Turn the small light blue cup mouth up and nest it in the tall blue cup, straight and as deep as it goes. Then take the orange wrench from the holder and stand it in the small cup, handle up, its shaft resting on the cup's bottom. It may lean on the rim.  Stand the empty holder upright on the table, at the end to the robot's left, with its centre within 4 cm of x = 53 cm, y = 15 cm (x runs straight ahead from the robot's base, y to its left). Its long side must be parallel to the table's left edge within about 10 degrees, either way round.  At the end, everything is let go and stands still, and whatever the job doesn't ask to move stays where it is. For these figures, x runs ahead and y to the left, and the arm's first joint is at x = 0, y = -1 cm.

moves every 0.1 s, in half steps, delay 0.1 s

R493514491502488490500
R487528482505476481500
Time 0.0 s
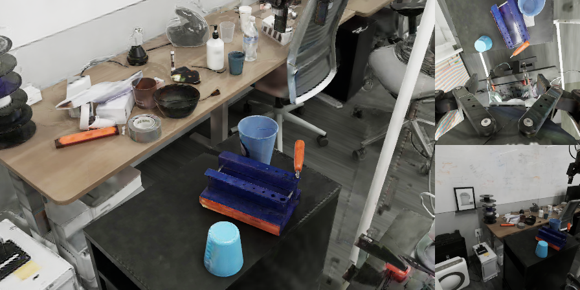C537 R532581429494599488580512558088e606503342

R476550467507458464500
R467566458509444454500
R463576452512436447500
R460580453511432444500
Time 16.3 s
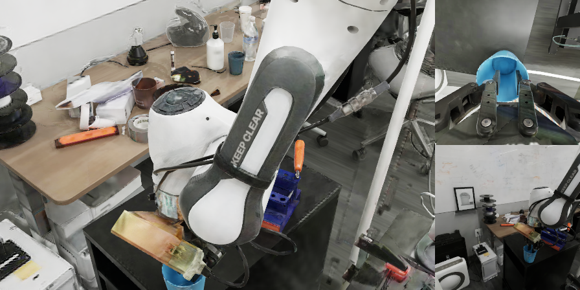C537 R486667377500600500583500444026e556513354

R487510506501496498540
R487510506501496498540
R490512505501496498537
R490512505501496498529
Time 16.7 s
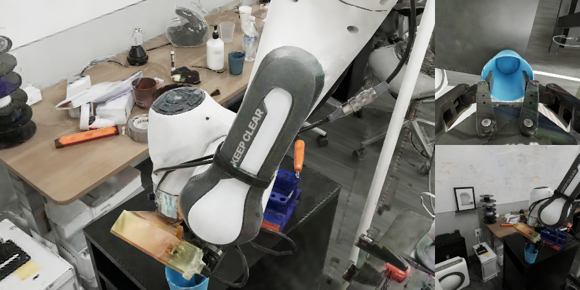C537 R486667377500600500583500444046e556513354

R490510505501496498529
R492484505501496498529
R493456508501496498529
R510432542499494497529
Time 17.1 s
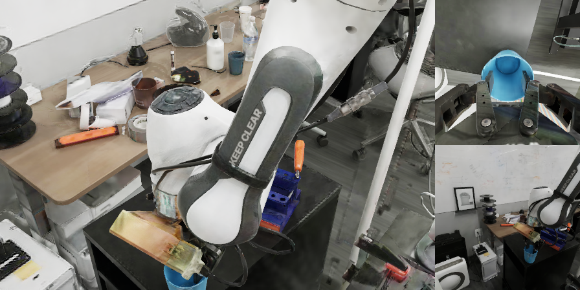C537 R484666377499600500583501445046e558513355

R531412576500490496529
R551406613500486496529
R566408632501484496529
R572416636501484496529
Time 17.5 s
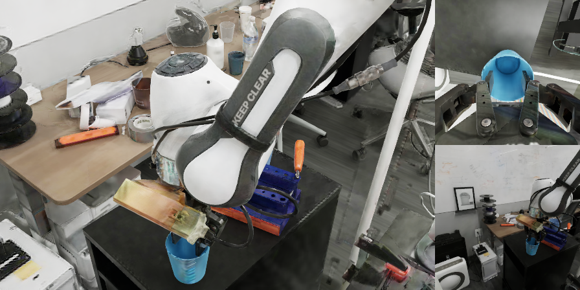C537 R488655390499600500585501448046e565509357

R574424631501484496529
R575428625500482496529
R571428623500482496529
R568428624500482496529
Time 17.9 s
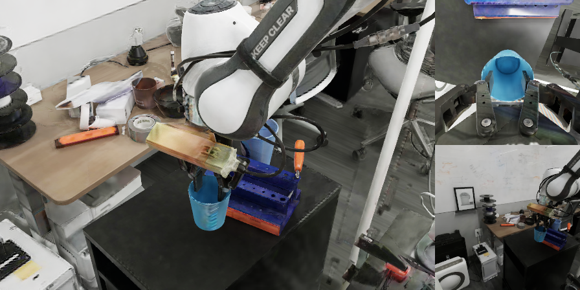C537 R497645410498600500589502453046e575506360

R565426627500482494529
R564428629500482494529
R564428631500482494529
R563430633500482494529
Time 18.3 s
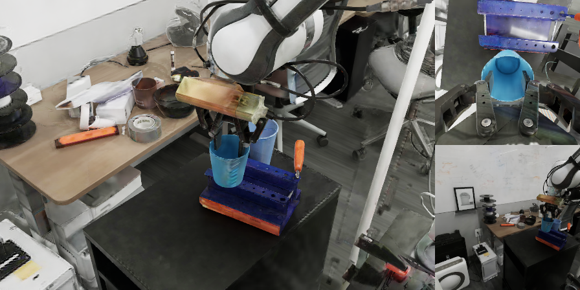C537 R506635430497600500592502460046e581505362

R563430633500482494529
R562434635500482494529
R562438637500482494529
R555474626498484493529
